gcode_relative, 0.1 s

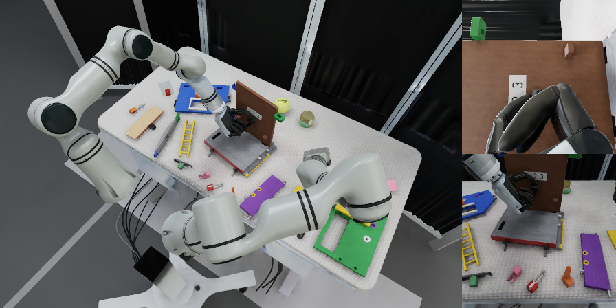R 420 -287 97, -27 -6 -96, 86 43 -27, 36, tips -17 94 113, -33 125 135, -29 87 77, -41 86 60, -60 81 54. L 493 -4 132, 77 -63 -2, -1 1 -100, 16, tips 15 96 107, 41 110 135, 36 84 80, 48 85 63, 64 81 53. Camera -136 -338 976, 46 31 -83, 57 -82 0

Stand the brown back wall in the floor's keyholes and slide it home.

T1 G91 G1 X0.0 Y0.0 Z0.0 A0.0 B0.0 C0.0 S42.6
T2 G91 G1 X0.4 Y0.5 Z0.0 A0.0 B0.0 C0.0 S0.0
